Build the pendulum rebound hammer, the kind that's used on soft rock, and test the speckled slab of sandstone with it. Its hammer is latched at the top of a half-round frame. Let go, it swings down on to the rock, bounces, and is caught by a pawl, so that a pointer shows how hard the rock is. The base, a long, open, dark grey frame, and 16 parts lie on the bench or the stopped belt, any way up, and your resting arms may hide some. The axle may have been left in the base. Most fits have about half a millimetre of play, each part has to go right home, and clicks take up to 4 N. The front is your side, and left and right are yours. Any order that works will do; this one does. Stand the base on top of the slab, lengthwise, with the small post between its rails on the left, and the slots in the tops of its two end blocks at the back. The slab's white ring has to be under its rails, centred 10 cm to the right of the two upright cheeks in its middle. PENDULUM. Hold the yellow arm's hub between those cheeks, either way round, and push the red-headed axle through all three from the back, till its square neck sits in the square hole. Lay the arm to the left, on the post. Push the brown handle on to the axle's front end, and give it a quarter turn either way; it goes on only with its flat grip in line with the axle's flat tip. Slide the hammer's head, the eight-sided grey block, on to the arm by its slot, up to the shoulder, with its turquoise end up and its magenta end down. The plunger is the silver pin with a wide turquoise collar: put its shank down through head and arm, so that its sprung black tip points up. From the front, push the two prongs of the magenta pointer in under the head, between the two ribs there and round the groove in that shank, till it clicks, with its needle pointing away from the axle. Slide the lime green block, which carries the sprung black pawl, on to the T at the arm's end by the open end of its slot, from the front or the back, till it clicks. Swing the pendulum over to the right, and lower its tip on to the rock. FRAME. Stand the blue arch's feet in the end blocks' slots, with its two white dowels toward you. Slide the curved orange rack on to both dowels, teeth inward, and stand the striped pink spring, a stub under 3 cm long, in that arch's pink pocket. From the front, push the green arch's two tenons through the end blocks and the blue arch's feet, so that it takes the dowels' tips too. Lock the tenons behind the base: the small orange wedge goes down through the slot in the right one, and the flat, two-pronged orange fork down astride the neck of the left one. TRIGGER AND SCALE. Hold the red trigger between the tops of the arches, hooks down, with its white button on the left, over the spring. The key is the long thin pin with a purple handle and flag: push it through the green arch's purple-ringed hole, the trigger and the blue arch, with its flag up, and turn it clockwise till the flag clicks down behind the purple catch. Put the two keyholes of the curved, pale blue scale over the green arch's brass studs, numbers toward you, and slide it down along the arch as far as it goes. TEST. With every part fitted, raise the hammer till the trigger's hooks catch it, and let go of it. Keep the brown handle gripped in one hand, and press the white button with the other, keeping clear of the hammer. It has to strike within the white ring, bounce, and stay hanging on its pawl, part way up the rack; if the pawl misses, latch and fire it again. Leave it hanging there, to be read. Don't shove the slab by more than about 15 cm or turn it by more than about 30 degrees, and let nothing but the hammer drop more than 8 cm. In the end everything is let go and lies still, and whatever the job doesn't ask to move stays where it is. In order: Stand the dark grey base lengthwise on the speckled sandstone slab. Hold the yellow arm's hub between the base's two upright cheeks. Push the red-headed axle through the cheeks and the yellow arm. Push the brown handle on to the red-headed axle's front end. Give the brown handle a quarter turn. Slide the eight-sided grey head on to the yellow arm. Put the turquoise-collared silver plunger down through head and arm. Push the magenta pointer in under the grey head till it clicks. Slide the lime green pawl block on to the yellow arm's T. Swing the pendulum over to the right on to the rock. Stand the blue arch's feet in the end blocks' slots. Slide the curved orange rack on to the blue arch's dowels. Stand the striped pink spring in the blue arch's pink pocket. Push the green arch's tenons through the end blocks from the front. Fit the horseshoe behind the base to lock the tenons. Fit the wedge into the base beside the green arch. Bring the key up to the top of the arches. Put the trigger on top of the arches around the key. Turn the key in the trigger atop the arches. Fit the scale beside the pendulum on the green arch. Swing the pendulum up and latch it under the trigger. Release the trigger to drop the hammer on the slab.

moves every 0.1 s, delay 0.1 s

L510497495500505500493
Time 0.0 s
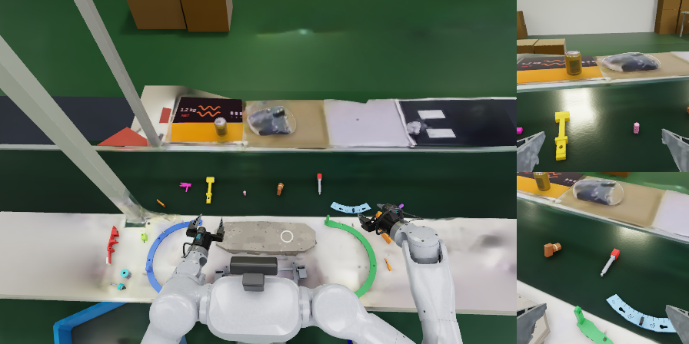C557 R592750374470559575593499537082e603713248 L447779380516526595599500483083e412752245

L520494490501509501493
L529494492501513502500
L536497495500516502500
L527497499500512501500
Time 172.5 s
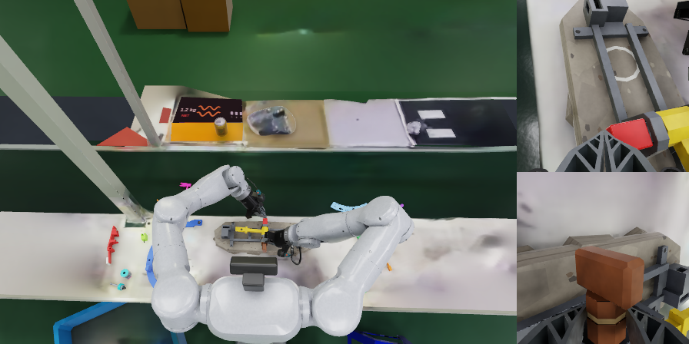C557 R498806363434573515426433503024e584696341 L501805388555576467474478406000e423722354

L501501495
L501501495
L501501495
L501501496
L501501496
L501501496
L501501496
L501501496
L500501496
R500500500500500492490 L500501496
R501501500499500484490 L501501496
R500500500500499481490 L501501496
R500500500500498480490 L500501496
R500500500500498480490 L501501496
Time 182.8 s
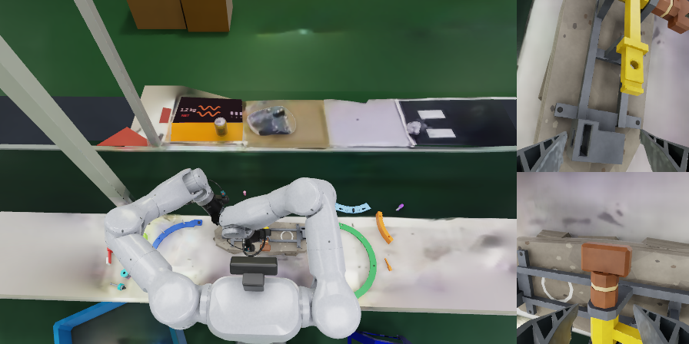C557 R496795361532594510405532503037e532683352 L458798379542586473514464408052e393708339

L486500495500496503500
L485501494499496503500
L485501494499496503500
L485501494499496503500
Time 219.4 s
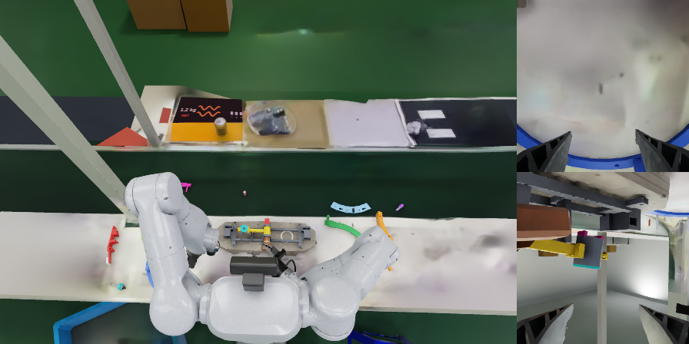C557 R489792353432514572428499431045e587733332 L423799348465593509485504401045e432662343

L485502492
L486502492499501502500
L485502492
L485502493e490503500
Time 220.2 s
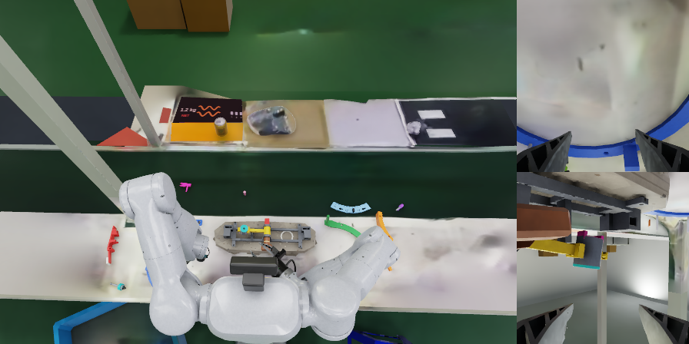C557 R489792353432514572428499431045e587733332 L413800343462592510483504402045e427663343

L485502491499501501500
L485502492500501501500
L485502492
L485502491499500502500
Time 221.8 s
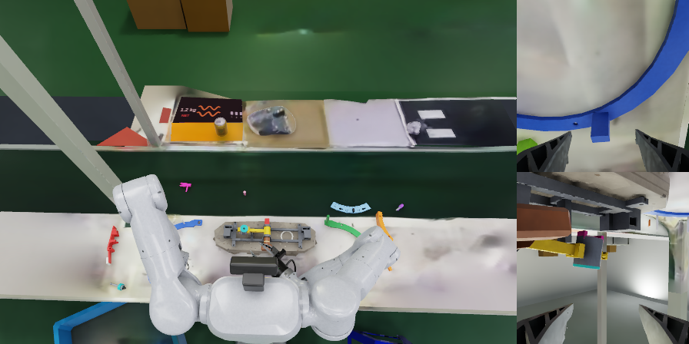C557 R489792353432514572428499431045e587733332 L393803334457589513477503403045e420669345

L485502492
L485502493500501502500
L485502492
L485502492
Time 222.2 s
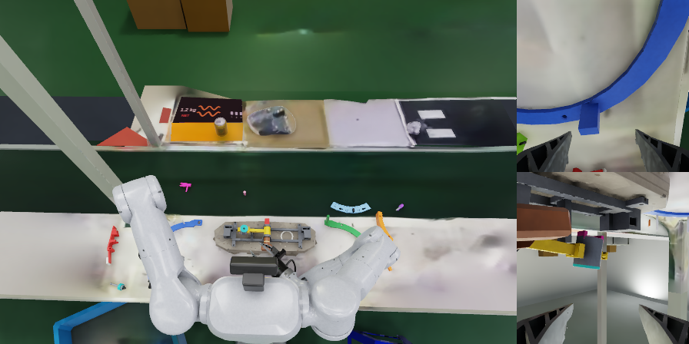C557 R489792353432514572428499431045e587733332 L387804331455588513477502403045e418671346

L485501493500500502500
L488501494
L488502493
L486502493500501501500
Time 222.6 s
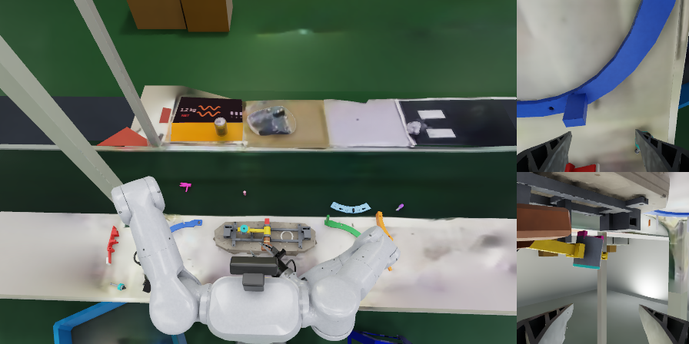C557 R489792353432514572428499431045e587733332 L382804329454588513476502403045e416674346

L485501493
L485502492500500502500e489505497
L485502493e488506497
L485502492500500502500
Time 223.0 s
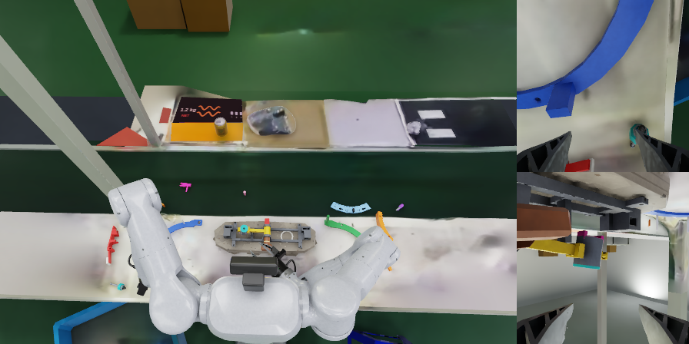C557 R489792353432514572428499431045e587733332 L377805327452587514475502403045e414676346

L485502492
L488501493499501501500
L488501493
L486502494500501502500
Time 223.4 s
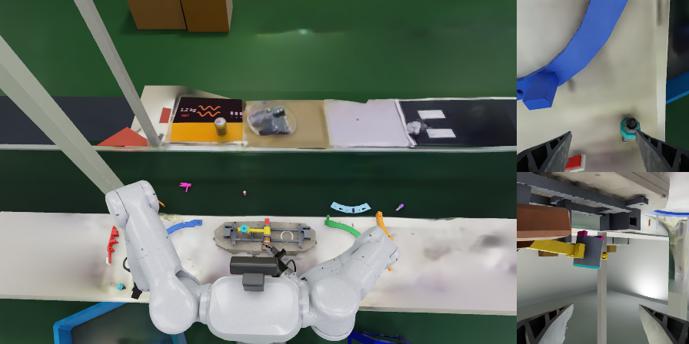C557 R489792353432514572428499431045e587733332 L372805324451586515473501404045e411678345

L485502493
L486503492
L487502493500500501500
L488502494
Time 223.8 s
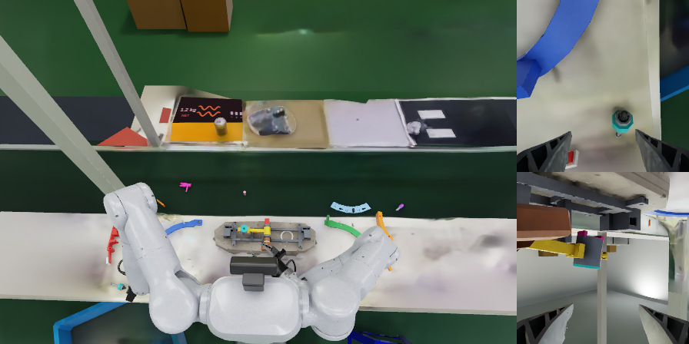C557 R489792353432514572428499431045e587733332 L367806322450585515473501404045e409681345

L489501494500501502500
L490501495
L491501495
L493501496
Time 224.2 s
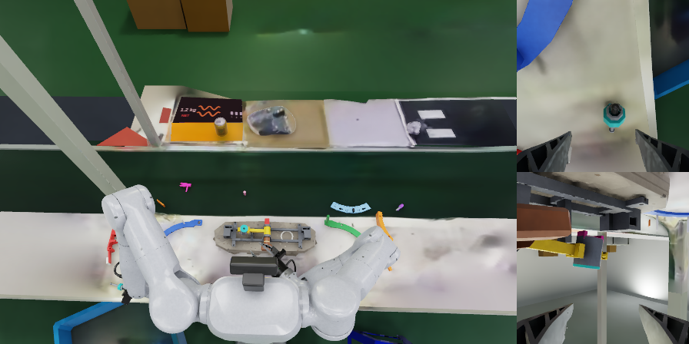C557 R489792353432514572428499431045e587733332 L363807321449584516472501404045e407683345

L494502497
L494504498
L494504499500500501500e492503496
L495503498e492502495
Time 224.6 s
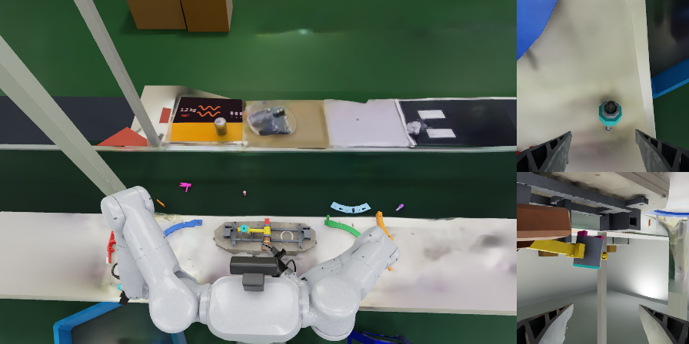C557 R489792353432514572428499431045e587733332 L361808320448584516471501404045e405684345

L496503499
L496503500
L496504499
L496504498499500501500
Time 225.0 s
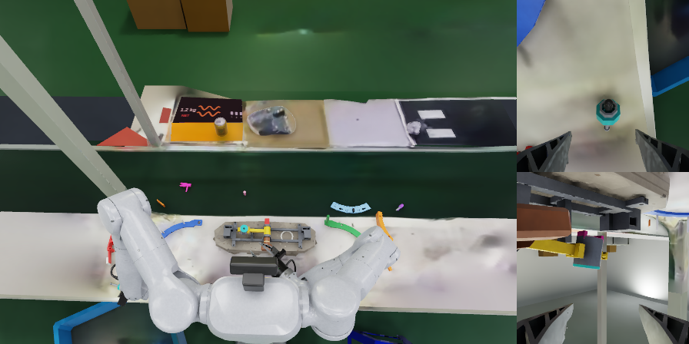C557 R489792353432514572428499431045e587733332 L360809320448584516471501404045e404685344

L496504498
L496503499
L496503499e492501494
L496503499e491501493
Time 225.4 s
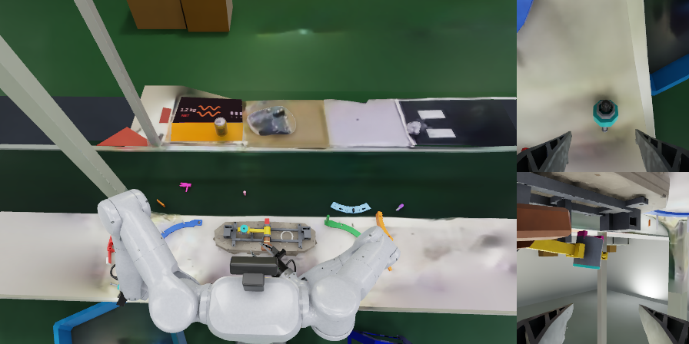C557 R489792353432514572428499431045e587733332 L358811319447583516471499404045e403686343

L496503500
L497501500
hold
hold
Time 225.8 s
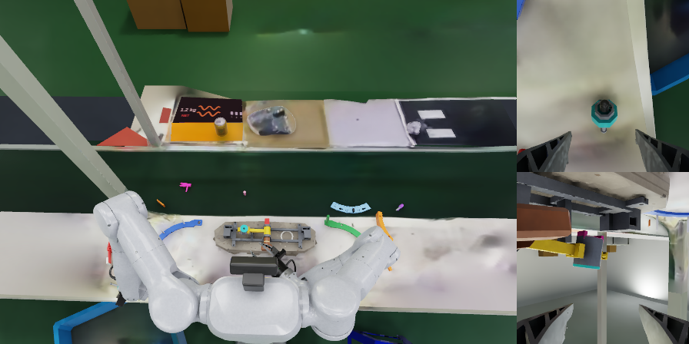C557 R489792353432514572428499431045e587733332 L357811320447583516471500404045e400687342

hold
L497506500
L494511500
L492515502500499501500
L491515502
L492514503e486508490
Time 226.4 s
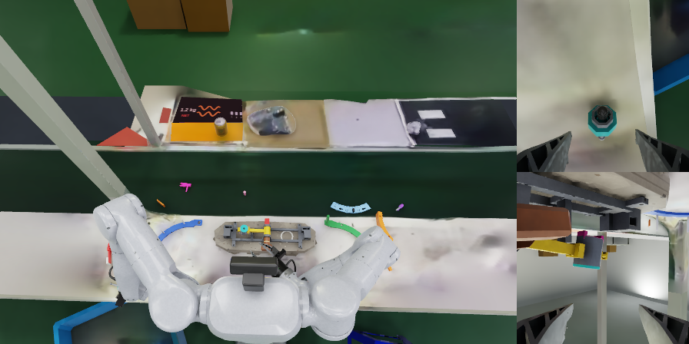C557 R489792353432514572428499431045e587733332 L354816320446583515472500404045e398690341

L495508501e486503488
L496506501
L496506503
L495507502
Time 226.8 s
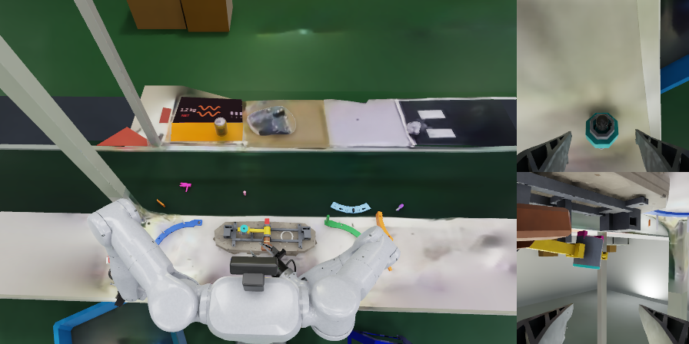C557 R489792353432514572428499431045e587733332 L352819321446583515472499404045e394692338

L496506501e491503492
L497506501e489502490
L497506502
L497505503
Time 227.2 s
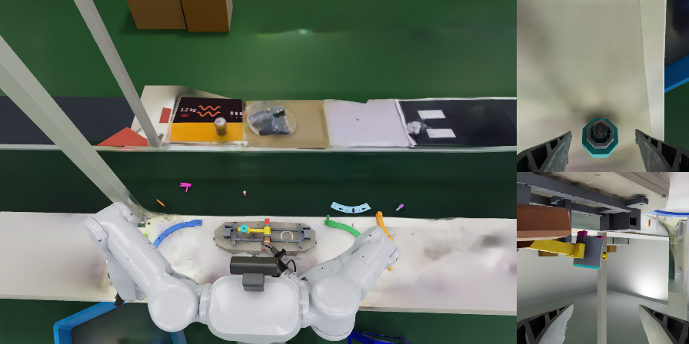C557 R489792353432514572428499431045e587733332 L351822321446583515472500404045e392694336

L498503501500499500460
L499501500500499500460e496500496
L500500500500500500469e496499496
L500500500501500500475
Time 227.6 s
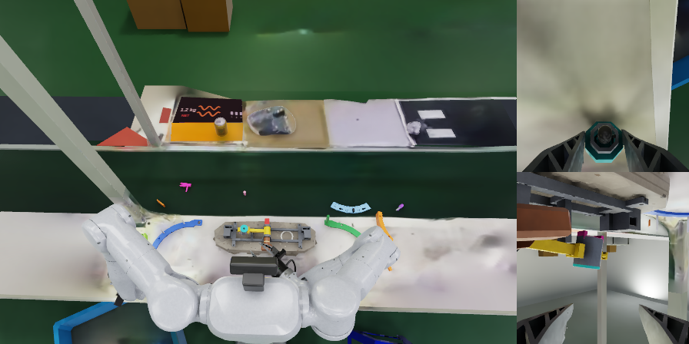C557 R489792353432514572428499431045e587733332 L350822321446583515473499404026e391694335

L500500500501500500475
L500500500500500500475
hold
hold
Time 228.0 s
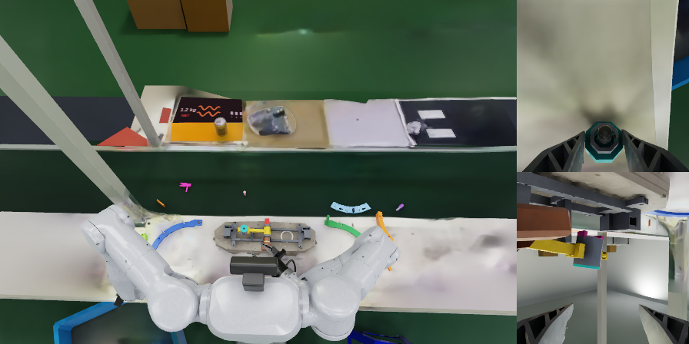C557 R489792353432514572428499431045e588732332 L350822321446583515473500404026e391694335

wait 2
R506499501 L500498501
R512498501 L500496501
R516498502 L500495500
R516498502 L500495499e497494494
R511498502 L500497500e495495493
